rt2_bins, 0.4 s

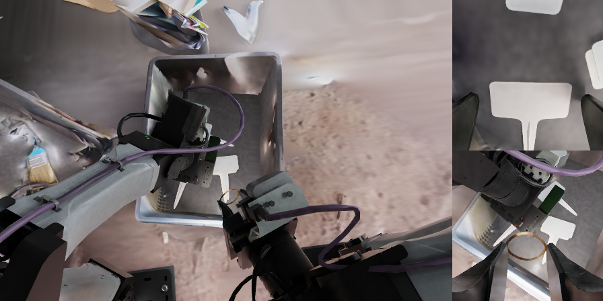R 99 0 265, 90 36 -25, 36 -93 -6, 31. L 235 82 37, 38 -15 -91, -39 -92 -1, 81. Camera -5 24 720, 37 -5 -93, -13 -99 0

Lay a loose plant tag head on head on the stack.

0 128 128 128 128 128 128 185 128 128 126 130 128 126 138
